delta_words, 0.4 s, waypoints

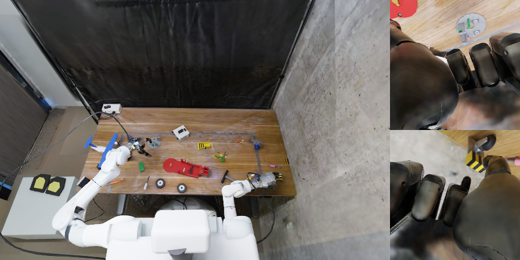R 533 1284 481, 60 77 20, -79 61 5, 31, tips -28 -141 239, -27 -182 241, -7 -144 142, 13 -146 138, 32 -150 128. L -274 1184 622, 33 94 -4, -16 10 98, 95, tips -45 118 232, -49 229 232, -12 152 144, 5 158 133, 24 162 123. Camera 1373, 2 83 55, 100 -2 0

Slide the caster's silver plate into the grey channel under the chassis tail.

R right 12 down 11 away 9 cw 1 open 2 L right 0 tipaway 0
